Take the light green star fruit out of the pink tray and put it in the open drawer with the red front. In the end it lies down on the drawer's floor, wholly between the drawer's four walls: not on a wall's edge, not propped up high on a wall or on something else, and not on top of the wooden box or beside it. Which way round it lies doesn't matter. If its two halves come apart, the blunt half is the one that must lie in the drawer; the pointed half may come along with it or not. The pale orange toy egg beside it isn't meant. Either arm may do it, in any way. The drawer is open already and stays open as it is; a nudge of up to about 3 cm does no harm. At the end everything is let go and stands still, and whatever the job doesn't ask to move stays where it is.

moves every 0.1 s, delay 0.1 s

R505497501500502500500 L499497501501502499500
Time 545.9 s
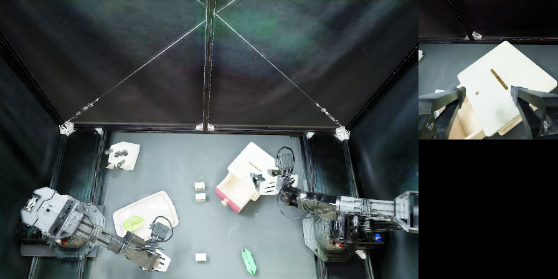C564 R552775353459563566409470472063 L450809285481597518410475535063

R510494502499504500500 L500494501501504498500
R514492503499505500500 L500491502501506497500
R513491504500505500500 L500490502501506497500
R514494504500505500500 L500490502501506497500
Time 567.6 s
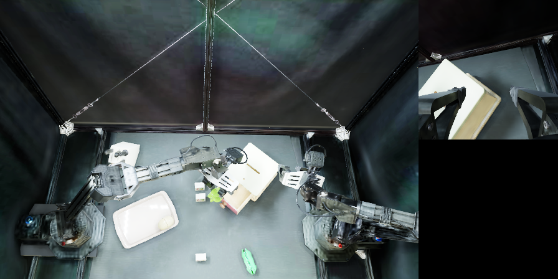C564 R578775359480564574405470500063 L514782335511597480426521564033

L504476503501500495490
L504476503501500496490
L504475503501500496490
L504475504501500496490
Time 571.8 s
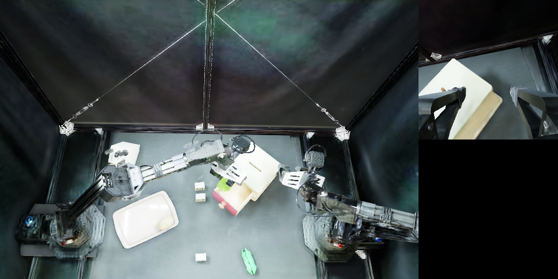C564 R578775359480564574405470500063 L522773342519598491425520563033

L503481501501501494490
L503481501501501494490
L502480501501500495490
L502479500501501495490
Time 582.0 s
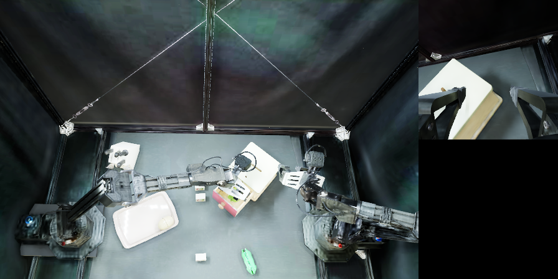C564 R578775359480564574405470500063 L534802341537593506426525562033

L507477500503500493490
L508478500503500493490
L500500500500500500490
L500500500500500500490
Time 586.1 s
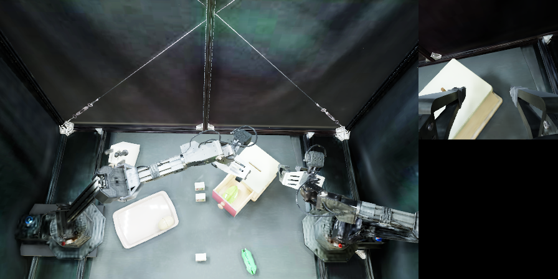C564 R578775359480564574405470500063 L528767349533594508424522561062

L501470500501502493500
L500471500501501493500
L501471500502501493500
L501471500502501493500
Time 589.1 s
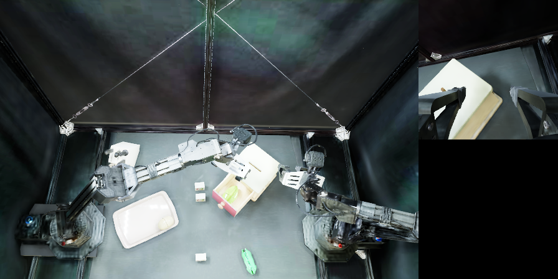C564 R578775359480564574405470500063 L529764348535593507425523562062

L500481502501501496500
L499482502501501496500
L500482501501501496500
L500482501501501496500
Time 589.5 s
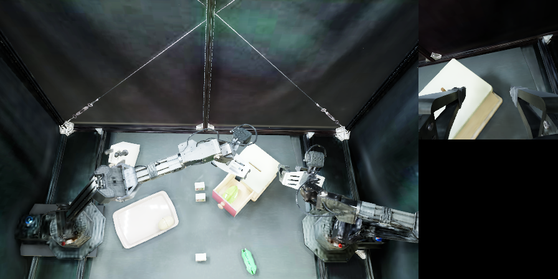C564 R578775359480564574405470500063 L528764348535593507425523562062

L500482502501500496500
L500482502501500496500
L501482502501500495500
L501482502501500495500
L500482502501500496500
L499482502501500496500
L499483502501500496500
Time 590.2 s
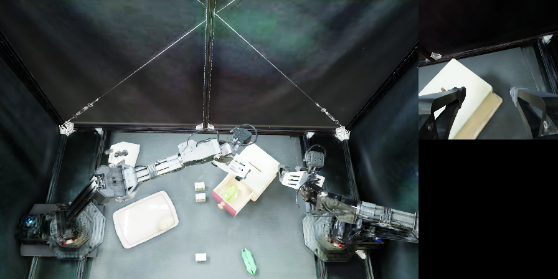C564 R578775359480564574405470500063 L529764348535593508425523562062

L500482502501501496500
L500482501501501496500
L499482502501500496500
L500482502501500496500
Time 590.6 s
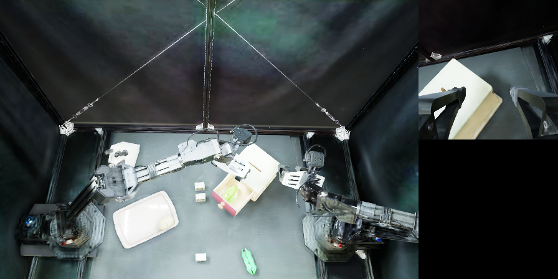C564 R578775359480564574405470500063 L528764348535593507425523562062

done
